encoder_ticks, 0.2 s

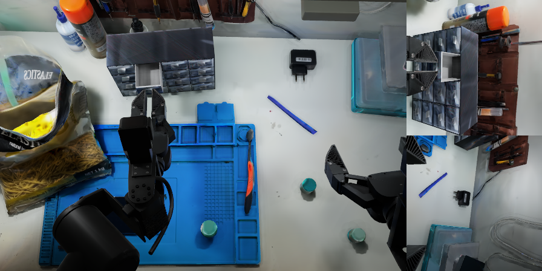R joints 25 -23 -18 -159 -58 72 -29, 373 -232 198, 80 11 -59, 15 -99 2, 108. L joints 10 22 -27 -129 29 31 49, 460 150 136, 92 12 -38, 13 -99 0, 15. Camera 157 10 867, 30 4 -95, 5 -100 -3
2334,1791,1842,237,1394,2873,1717,108,2165,2296,1743,582,2383,2398,2602,15

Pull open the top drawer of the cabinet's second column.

2334,1791,1842,237,1394,2873,1717,108,2165,2309,1735,580,2393,2391,2612,11
